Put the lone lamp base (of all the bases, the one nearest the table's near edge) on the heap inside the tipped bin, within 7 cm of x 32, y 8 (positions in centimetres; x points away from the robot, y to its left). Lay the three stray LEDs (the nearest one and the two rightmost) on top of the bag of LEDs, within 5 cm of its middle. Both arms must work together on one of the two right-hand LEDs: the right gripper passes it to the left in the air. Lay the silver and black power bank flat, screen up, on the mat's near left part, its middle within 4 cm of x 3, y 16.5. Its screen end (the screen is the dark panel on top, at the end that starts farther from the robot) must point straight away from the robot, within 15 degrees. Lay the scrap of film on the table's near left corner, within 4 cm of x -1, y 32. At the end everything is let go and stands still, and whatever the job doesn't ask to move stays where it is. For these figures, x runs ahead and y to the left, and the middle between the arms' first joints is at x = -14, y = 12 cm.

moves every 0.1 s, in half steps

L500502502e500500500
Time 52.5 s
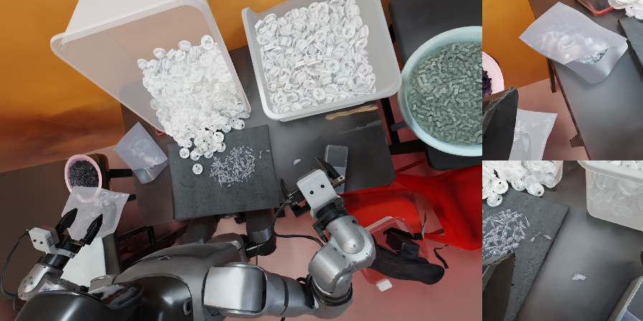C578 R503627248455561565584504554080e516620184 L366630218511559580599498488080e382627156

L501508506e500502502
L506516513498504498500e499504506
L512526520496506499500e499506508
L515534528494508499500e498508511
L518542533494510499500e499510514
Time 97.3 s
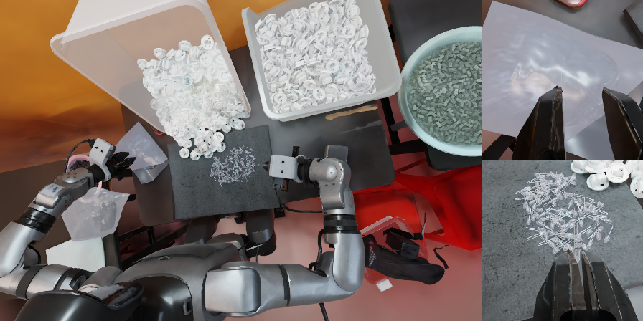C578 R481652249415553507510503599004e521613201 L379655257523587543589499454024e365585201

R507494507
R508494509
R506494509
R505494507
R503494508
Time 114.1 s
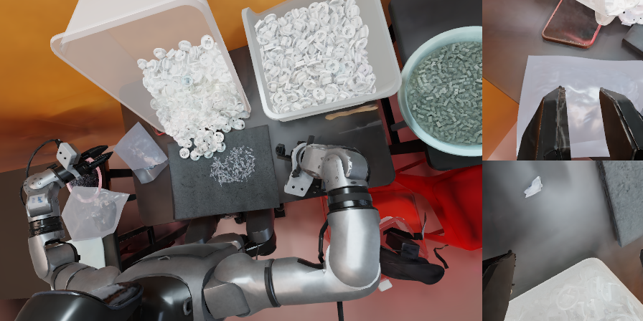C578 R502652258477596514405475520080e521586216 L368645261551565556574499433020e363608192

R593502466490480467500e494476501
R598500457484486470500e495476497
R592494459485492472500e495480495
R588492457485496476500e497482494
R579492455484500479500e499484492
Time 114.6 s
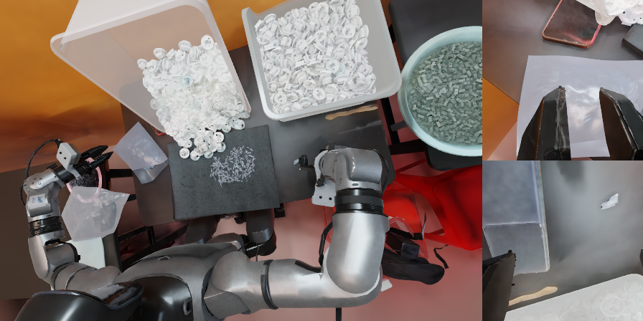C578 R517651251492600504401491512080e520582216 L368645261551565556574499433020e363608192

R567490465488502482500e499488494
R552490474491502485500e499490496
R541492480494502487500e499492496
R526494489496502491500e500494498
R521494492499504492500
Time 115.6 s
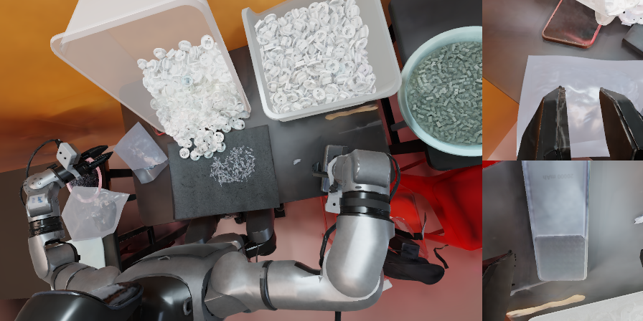C578 R525650247499600499401499513080e519581215 L368645261551565556574499433020e363608192

R508498499
R504498499
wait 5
R502512500
R504522501
R504530501
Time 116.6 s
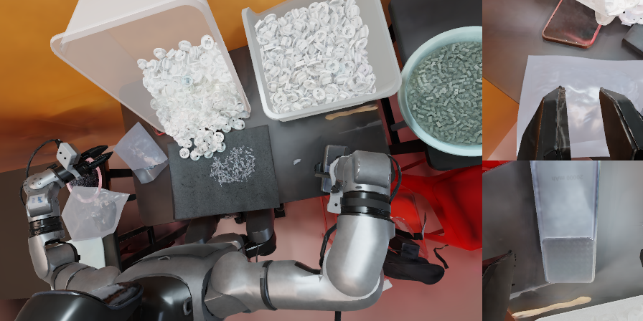C578 R526651247500600499401500513080e519581215 L368645261551565556574499433020e363608192

R502534502
R504534501
R504532501502498500500
R504532501
R502534500
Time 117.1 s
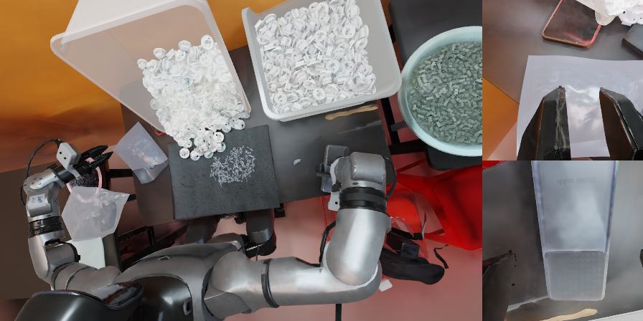C578 R527658247500600500401500513080e520584217 L368645261551565556574499433020e363608192

R498536500
R502534500
R502532500
R502532500
R500534500
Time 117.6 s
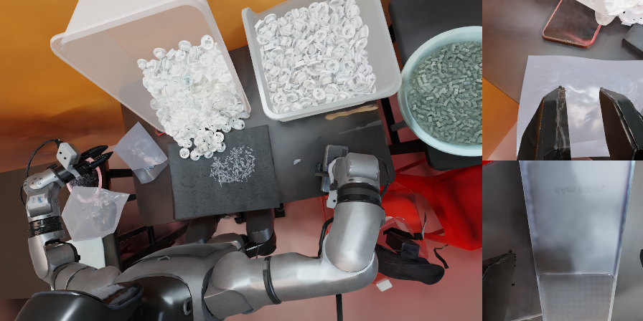C578 R527665247500600500401500512080e520588218 L368645261551565556574499433020e363608192

R500534498
R502522498500500500461
R502512498500500500461
R500506498500500500474
R499506496498500500486
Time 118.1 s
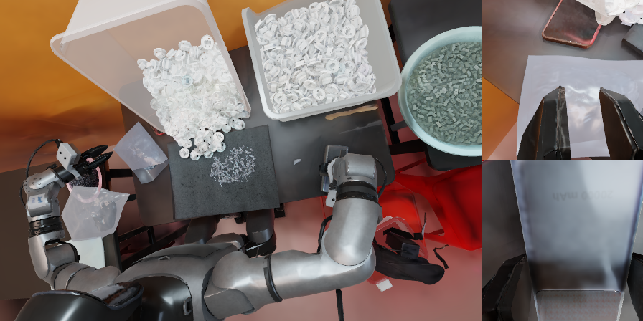C578 R527667247500600500401500512055e520589219 L368645261551565556574499433020e363608192

R499506496498500500486
R499506496498500500486
R491464496
R485424495498496500490
R454404492498492502490
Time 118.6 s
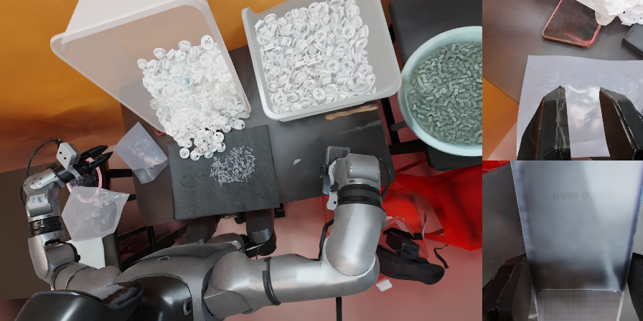C578 R527660246502600499401502511056e520585217 L368645261551565556574499433020e363608192

R428408495501488504490
R404424487499486504490
R394430487499484504490
R390432488501484504490
R388432488501484506490
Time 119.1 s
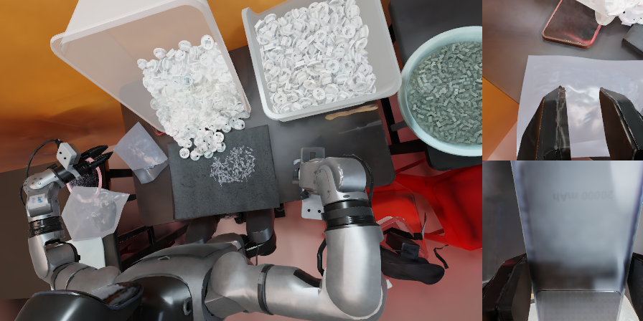C578 R509644244503600499400503502055e519577212 L368645261551565556574499433020e363608192

R390432488501484504490
R386430489501484506490
R421452492501488506490
R452474495499494508490
R488490500
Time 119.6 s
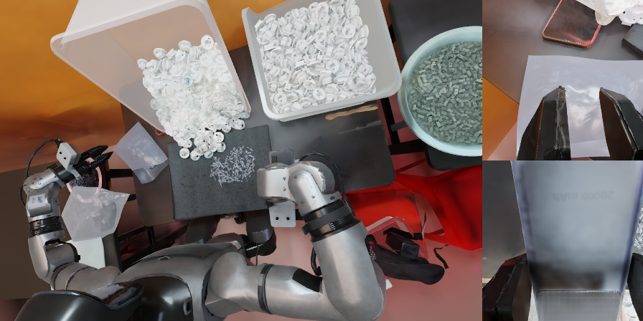C578 R495635242502600499400502494055e519576212 L368645261551565556574499433020e363608192

R488492502
R488494502
R489494504
R490496502
R494498501
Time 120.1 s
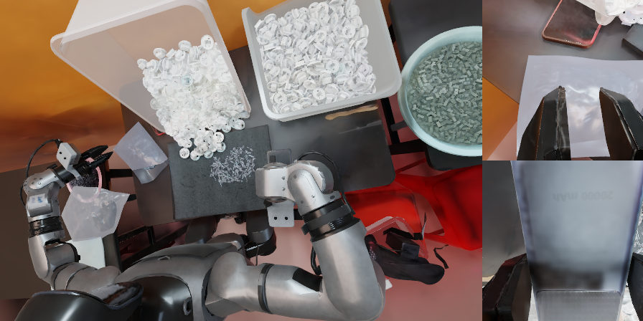C578 R493634242501600499400501493055e519577213 L368645261551565556574499433020e363608192

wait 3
R496500503e500500500
R489506506501500504490e501506508
R474512511499502508490e501514516
R460522516498504513490e501524526
R445528520497506517490e497532537
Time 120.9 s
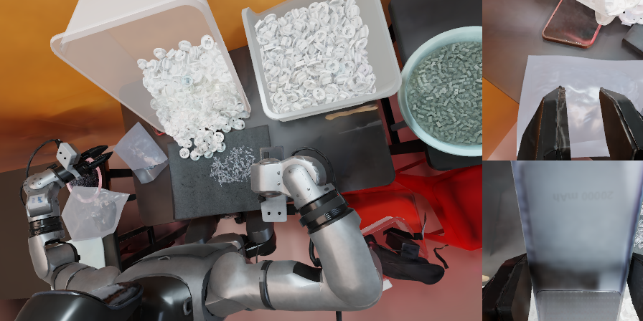C578 R488636245494600499400494494055e518580217 L368645261551565556574499433020e363608192

R433532521495506517490e492536546
R421534523493506518490e485540554
R412536518491506516490e476542559
R405538512488506514490e467544563
R395536505488504512490e457542565
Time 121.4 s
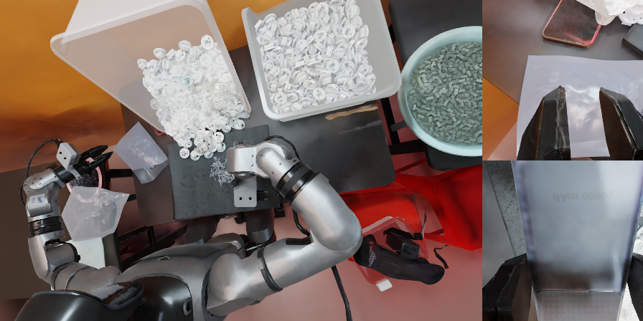C578 R470643248482598494402481497055e515588228 L368645261551565556575499433020e363608192

R390534498489500508490e445538567
R390532490491498504490e433534565
R393532481492496499490e424528561
R399530472495494495490e416522554
R404528465498492490490e409516547
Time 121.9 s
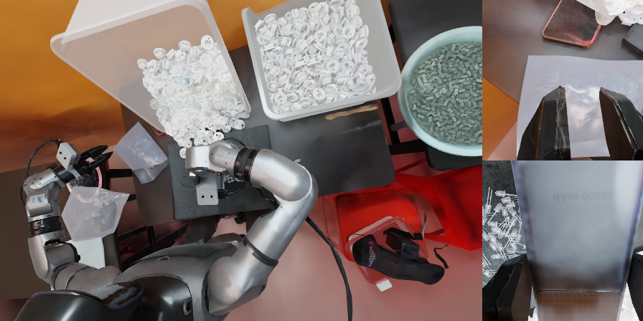C578 R443651244480597485402479495055e498596243 L368645261551565556575499433020e363608192

R413528459502490487490e403510538
R425526457505490485490e403506528
R437524459511490484490e408500517
R450522460514490485490e410498510
R461520465516490485490e419494503
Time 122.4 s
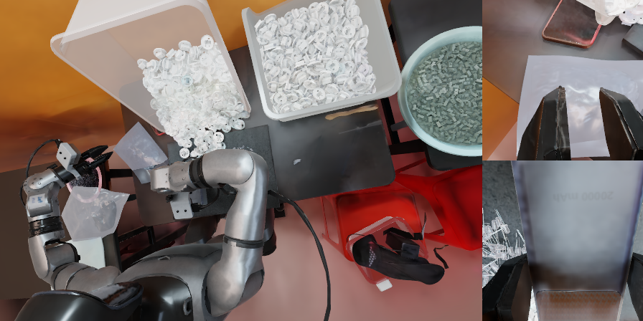C578 R429656235492599489401491486055e477598248 L368645261551565556575499433020e363608192

R470518469516488487490e426494497
R475516472516488489490e434494494
R482512481517492491490e446494492
R487508486513494494490e460494491
R491504494509496496490e475496495
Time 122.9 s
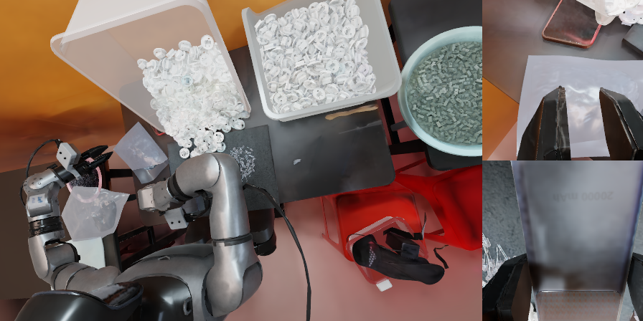C578 R424660230501600498402500480055e465597247 L368645261551565556575499433020e363608192

R495500497506496499490e487496496
R496498499
R496496499
R495496497502494502490
R495496497502494502490
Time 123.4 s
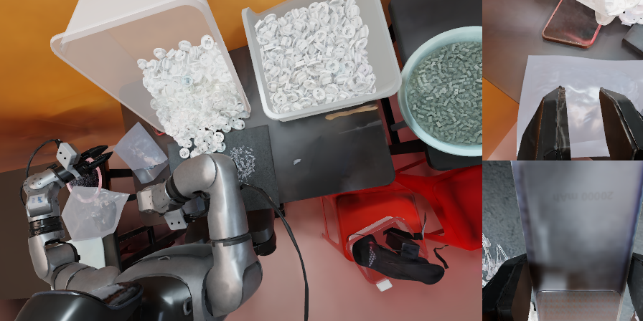C578 R424660230502600499402501481055e464597247 L368645261551565556575499433020e363608192

R496498499
hold
hold
hold
hold
R498508500
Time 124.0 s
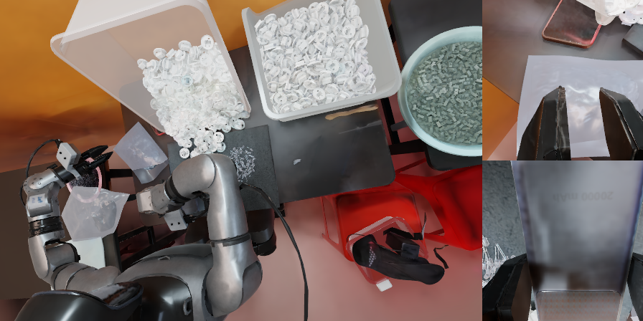C578 R424660229501600500402501478055e464597246 L368645261551565556575499433020e363608192

R500516500
R500522500
R500524502
R500526500
R500526500
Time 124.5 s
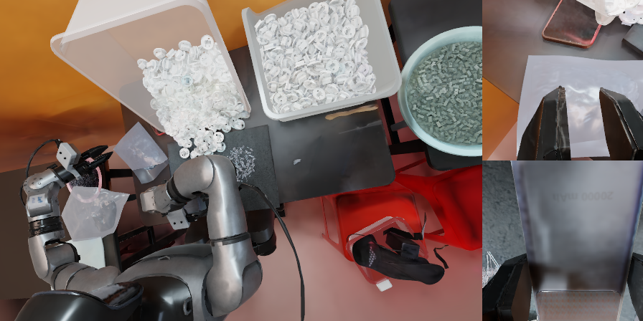C578 R424664229501600500402501478055e463599246 L368645261551565556575499433020e363608192

R502518502
R502512500
R504512497498500500522
R504512497498500500522
R504508497498500498516
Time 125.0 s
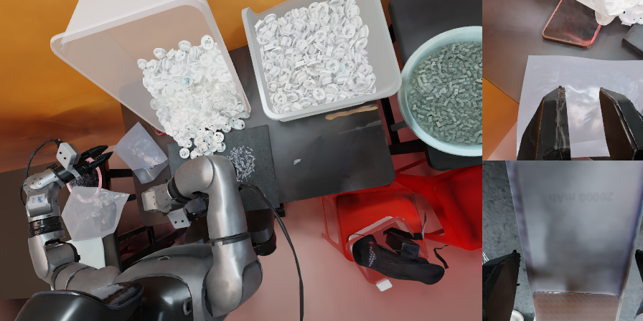C578 R423665229500600500403500477074e463599246 L368645261551565556575499433020e363608192

R506506497
R504504499
R504502497
hold
R504462501500504500500
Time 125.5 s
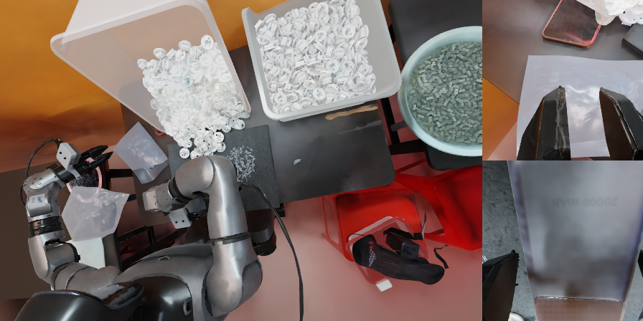C578 R424665229501600500403501477075e464599246 L368645261551565556575499433020e363608192

R509420502500506500500
R530408507498518502500
R550420507494528503500
R567438512494536501500
R567442512494536503500
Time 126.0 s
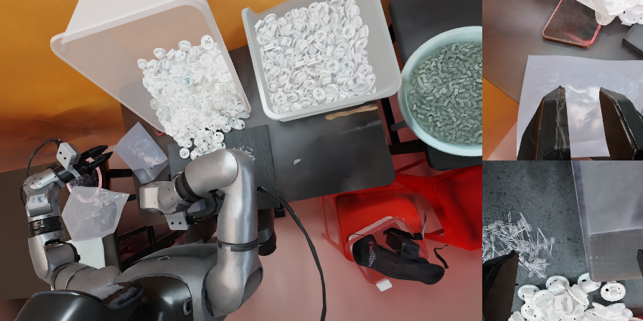C578 R433649233500600498400500496075e476590248 L368645261551565556575499433020e363608192

R567446512494536503500
R568448516496538503500
R567450512494536501500e582456473
R567452512494536501500e583456462
R544468506496524501500
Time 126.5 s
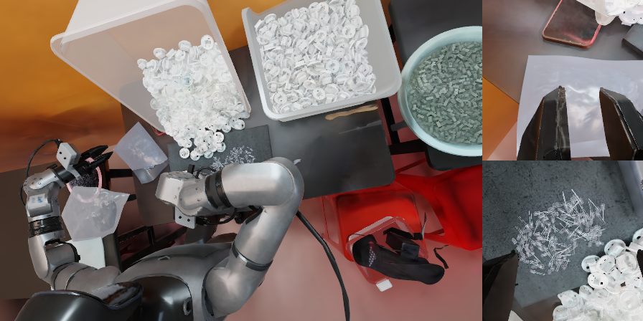C578 R449638237498600496404499526075e494582244 L368645261551565556575499433020e363608192

R518488497496508501500
R499496494
R498498500
hold
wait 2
R502504510498506502500e508502497
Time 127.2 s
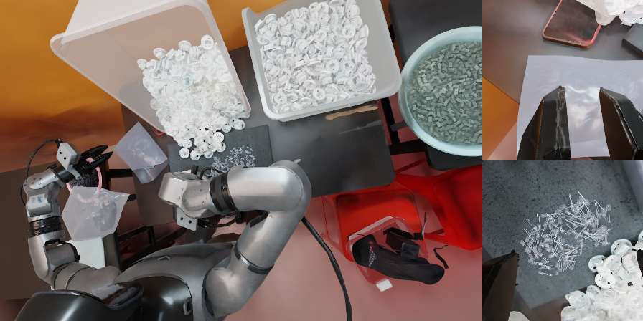C578 R450637236498600495404499527075e497581242 L368645261551565556575499433020e363608192

R512524530495520505500e521508490
R533552559493540507500e539514481
R570584583493558507500e553520470
R617606592497568505500e563520458
R667616579500570498500e566516449
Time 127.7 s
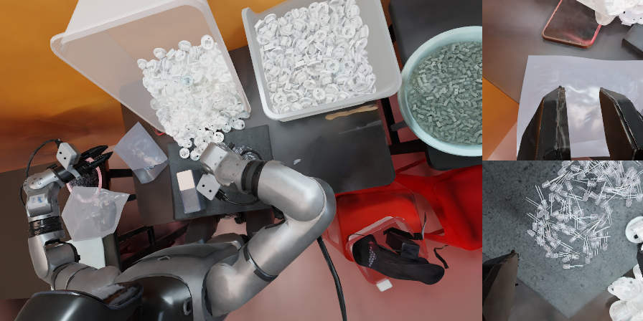C578 R464652251490599493421496561075e506584237 L368645261551565556575499433020e363608192

R704614546501568492500e559510444
R715598509501558486500e549506444
R691572479499546484500e538502452
R635544471497528486500e522500467
R567520479499512492500e509500484
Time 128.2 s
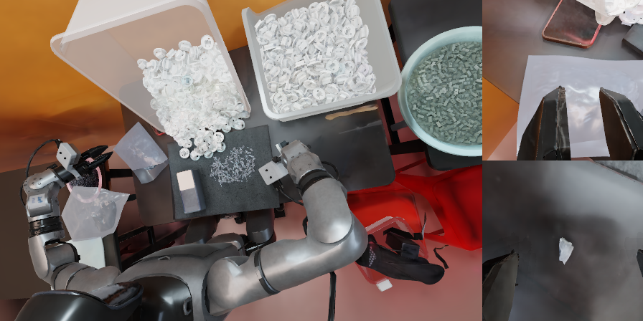C578 R500668253496600498448500586075e515585227 L368645261551565556575499433020e363608192

R528508487
R514504489
R510504490
R509504492
R509504492
R507502493
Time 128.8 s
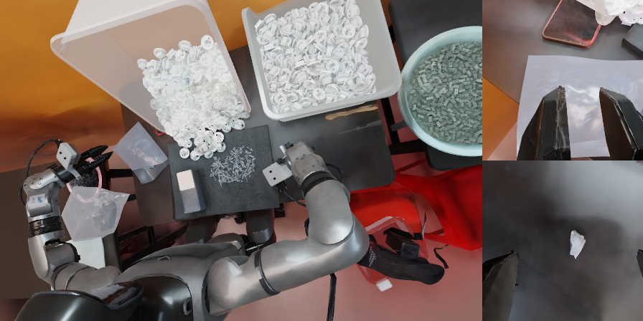C578 R502669252497600497449501586075e515585226 L368645261551565556575499433020e363608192

R505502495
R504502497
hold
hold
hold
hold
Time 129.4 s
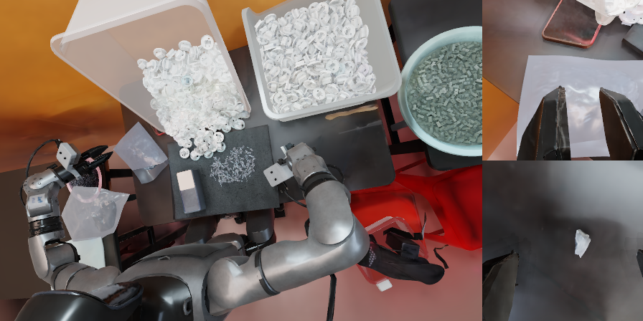C578 R503669251497600497449501586075e515585226 L368645261551565556575499433020e363608192

R498502500500502500460
R498506502500502500460
R496510503500502500461
R497510505500502502480
R497508505500504502492
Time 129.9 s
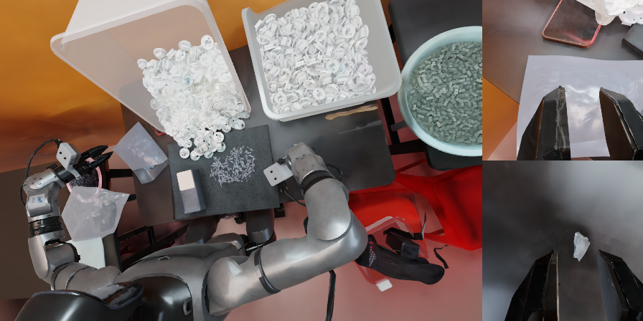C578 R503670252498600497450501586024e515586227 L368645261551565556575499433020e363608192

R499506504
R496506503
R496508503
R496510501
R496510503
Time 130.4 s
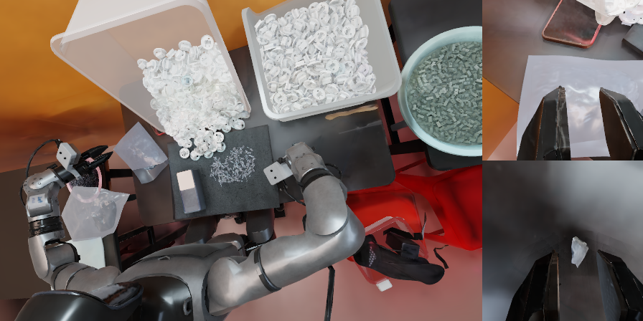C578 R502672252497600497450501587024e514587228 L368645261551565556575499433020e363608192

R498510502
R498506502
R498506502
R498508500
R498510500
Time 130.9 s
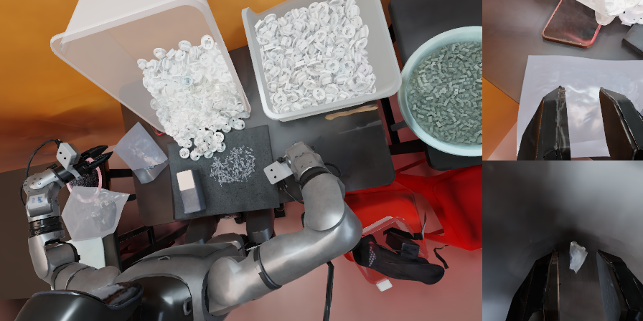C578 R502674252497600497450501587024e514588229 L368645261551565556575499433020e363608192

R498510500
R500500500
R500500500
R500498498
hold
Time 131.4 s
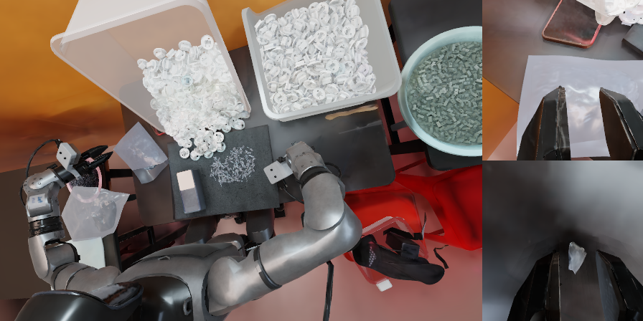C578 R502674253497600497450501587022e514589229 L368645261551565556575499433020e363608192

R500502498
R502506500
R502506500500500500485
R502506500500500500485
R503506495498500498493
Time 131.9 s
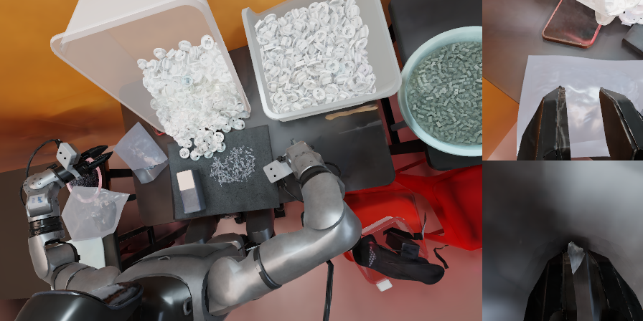C578 R501674254495600499450498587011e514588229 L368645261551565556575499433020e363608192

R504504491
R504504491
R504506491
R494466487
R481426483496500501500
R448410473495500505500
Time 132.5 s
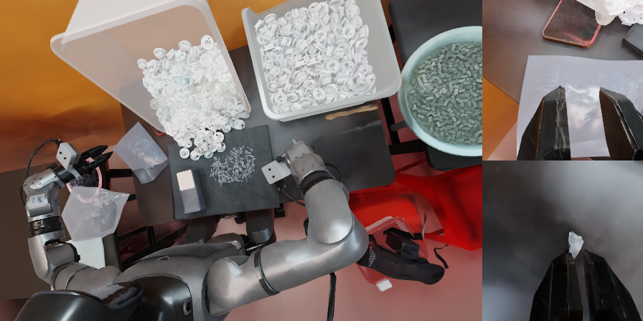C578 R501666253496600499452499587006e515585226 L368645261551565556575499433020e363608192

R418424464493498507500
R401434457491498508500
R500500500500500500500
R500500500500500500500
R509502504
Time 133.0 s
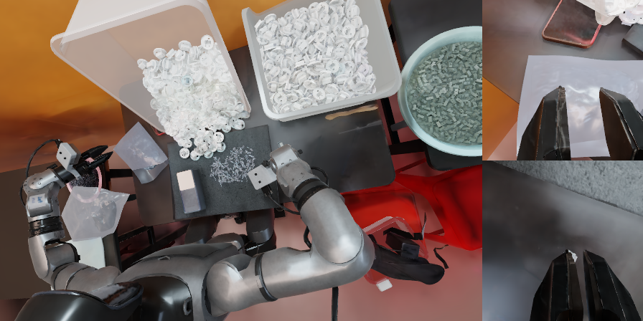C578 R493659249495600496451501587006e516582223 L368645261551565556575499433020e363608192

R479486498
R492496499
R494496501
R494496501
R494496501
R494496503
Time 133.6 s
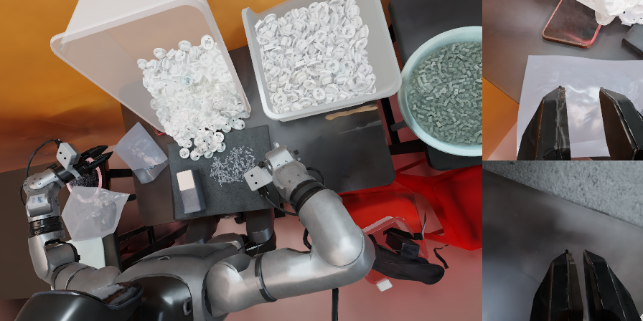C578 R492659249494600496450500587006e516581223 L368645261551565556575499433020e363608192

R496498501
hold
hold
hold
hold
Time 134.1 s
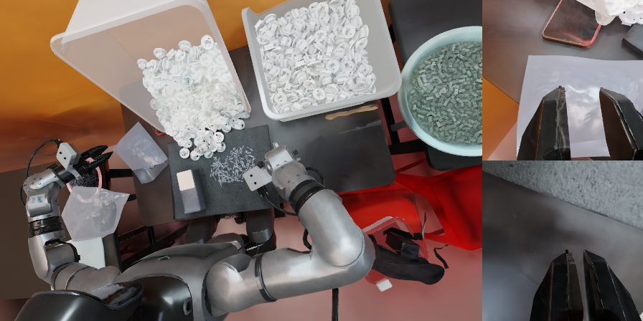C578 R491658249494600496450500587006e516581223 L368645261551565556575499433020e363608192

R509508504500502498524
R516516507500504498524
R520522509499504496514
R521522506497504496500
R520520507497504496500
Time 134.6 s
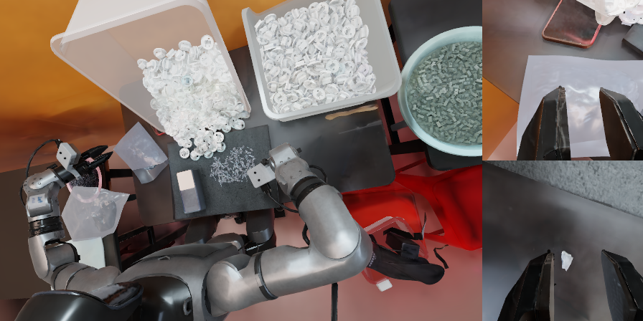C578 R494661251495600496452501588029e516582225 L368645261551565556575499433020e363608192

R519518505
R515514503500504498500
R513514504
R513514502498504498500
R513514502
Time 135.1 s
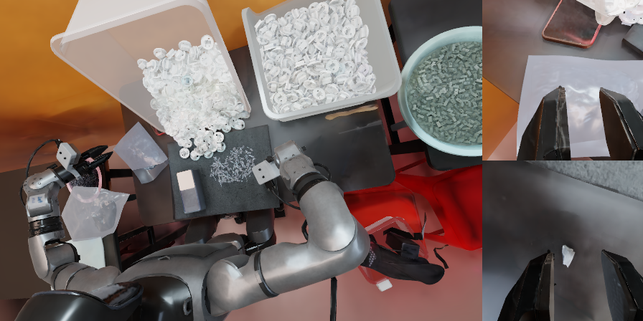C578 R496664252496600496454502589029e515583226 L368645261551565556575499433020e363608192

R513512502497504496500
R511512502
R512510500
R512510500
R510510500500502498500
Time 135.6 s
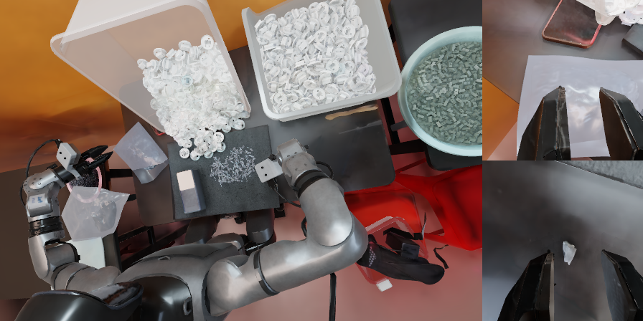C578 R498666253497600496456502590029e515584227 L368645261551565556575499433020e363608192

R510510500
R512510500498502498500
R512510500497504496500
R512512500
R510512500
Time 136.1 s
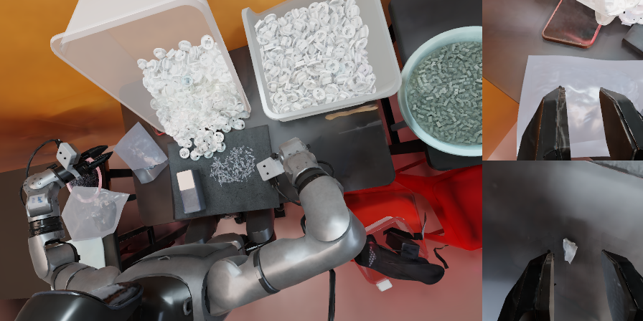C578 R499667253498600496457503590029e514585228 L368645261551565556575499433020e363608192

R513510502
R510510500
R510508498
R506506497
R506504497
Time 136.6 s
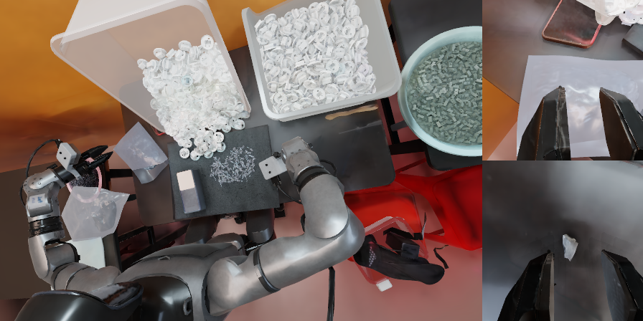C578 R501668254499600496457503590029e514586228 L368645261551565556575499433020e363608192

R506502497
R504502497
R504504497
R504502497
hold
hold
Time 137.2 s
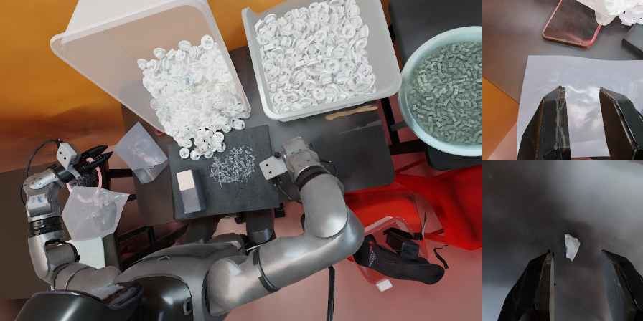C578 R501669254499600495457504590029e514586229 L368645261551565556575499433020e363608192

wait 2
R502504500500502498494
R502506498500502498494
R504510497
R502510498
R502510498
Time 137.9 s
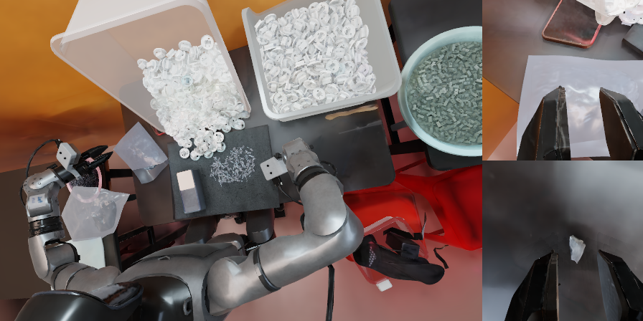C578 R502670253500600495458505591024e514587229 L368645261551565556575499433020e363608192

R502508500
R502508500
R502510500
R502512500
R500512498500498498500
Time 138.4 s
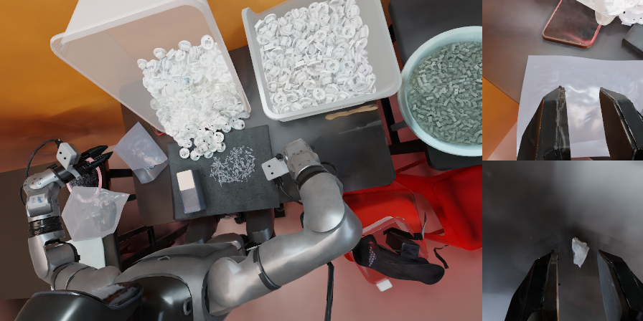C578 R502672253500600495458505591024e514588229 L368645261551565556575499433020e363608192

R500510500
R502508500
R502508500
R502510500
R502512500
